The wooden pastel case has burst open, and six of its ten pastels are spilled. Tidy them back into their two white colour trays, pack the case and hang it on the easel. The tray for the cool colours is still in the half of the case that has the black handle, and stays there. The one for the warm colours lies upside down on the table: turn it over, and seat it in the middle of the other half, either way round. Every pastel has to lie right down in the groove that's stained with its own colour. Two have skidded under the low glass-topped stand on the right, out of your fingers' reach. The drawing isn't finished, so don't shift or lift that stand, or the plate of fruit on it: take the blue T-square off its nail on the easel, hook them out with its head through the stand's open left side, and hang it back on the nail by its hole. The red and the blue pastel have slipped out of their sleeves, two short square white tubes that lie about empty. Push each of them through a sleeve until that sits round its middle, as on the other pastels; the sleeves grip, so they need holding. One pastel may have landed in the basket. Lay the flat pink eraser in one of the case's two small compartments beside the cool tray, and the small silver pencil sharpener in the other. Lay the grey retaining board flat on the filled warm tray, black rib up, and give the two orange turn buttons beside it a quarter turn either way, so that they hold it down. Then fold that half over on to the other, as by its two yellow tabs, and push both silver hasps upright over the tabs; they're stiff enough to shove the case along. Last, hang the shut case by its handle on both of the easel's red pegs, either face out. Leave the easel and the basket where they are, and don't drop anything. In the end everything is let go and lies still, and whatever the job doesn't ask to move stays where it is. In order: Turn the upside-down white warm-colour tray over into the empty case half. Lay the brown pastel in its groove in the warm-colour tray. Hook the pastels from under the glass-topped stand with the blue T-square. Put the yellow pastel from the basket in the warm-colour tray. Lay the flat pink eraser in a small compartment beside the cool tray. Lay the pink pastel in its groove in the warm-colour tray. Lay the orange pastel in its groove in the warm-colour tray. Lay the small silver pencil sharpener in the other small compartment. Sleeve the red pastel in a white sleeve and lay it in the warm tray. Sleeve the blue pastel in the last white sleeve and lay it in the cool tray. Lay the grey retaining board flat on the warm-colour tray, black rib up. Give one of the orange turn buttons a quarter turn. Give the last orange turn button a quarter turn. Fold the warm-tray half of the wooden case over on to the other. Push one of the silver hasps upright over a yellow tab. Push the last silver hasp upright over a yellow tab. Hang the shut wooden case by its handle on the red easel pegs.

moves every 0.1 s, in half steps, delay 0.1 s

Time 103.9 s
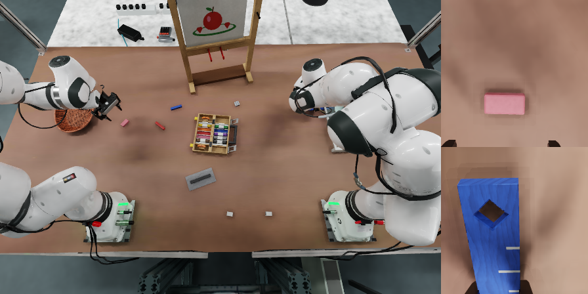C570 R629728391543590503496498600030e588592300 L362715373501600499443499418071e366567288

R452506539 L500522513
R431506523 L500516513
R421504511 L499516514
R417502503e487510497 L500514513
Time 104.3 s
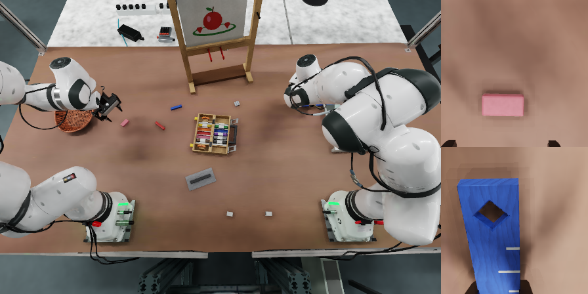C570 R621729396543590503495499600030e586595301 L362716373500600499442500418071e365567289

R416502499e488510495 L500512510
R418500498 L499506508
R421498498 L499500508
R422496500 L498496507
